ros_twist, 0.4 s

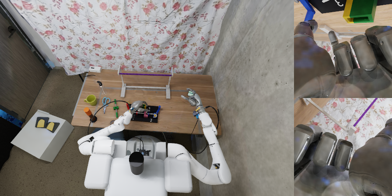R 488 -314 350, 42 86 -28, -82 50 30, 95, tips -76 -108 235, -75 -223 234, -29 -143 139, -8 -144 134, 11 -149 126. L 474 -13 111, 9 -59 -80, 99 16 -1, 26, tips -62 150 220, -63 186 222, -33 154 124, -12 156 120, 8 162 113. Camera -193 -43 1420, 51 2 -86, 5 -100 0

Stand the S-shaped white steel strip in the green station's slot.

right_twist: {linear: {x: 0.000, y: 0.000, z: 0.000}, angular: {x: 0.00, y: 0.00, z: 0.00}}
right_gripper: {position: 0.095}
right_thumb: {thumb_x: 0.000, thumb_y: 0.000, thumb_z: 0.000}
right_index: {index_x: 0.000, index_y: 0.000, index_z: 0.000}
right_middle: {middle_x: 0.000, middle_y: 0.000, middle_z: 0.000}
right_ring: {ring_x: 0.000, ring_y: 0.000, ring_z: 0.000}
right_little: {little_x: 0.000, little_y: 0.000, little_z: 0.000}
left_twist: {linear: {x: -0.037, y: -0.048, z: -0.032}, angular: {x: 0.32, y: -0.06, z: -0.10}}
left_gripper: {position: 0.025}
left_thumb: {thumb_x: 0.000, thumb_y: 0.000, thumb_z: 0.000}
left_index: {index_x: 0.000, index_y: 0.000, index_z: 0.000}
left_middle: {middle_x: 0.000, middle_y: 0.000, middle_z: 0.000}
left_ring: {ring_x: 0.000, ring_y: 0.000, ring_z: 0.000}
left_little: {little_x: 0.000, little_y: 0.000, little_z: 0.000}
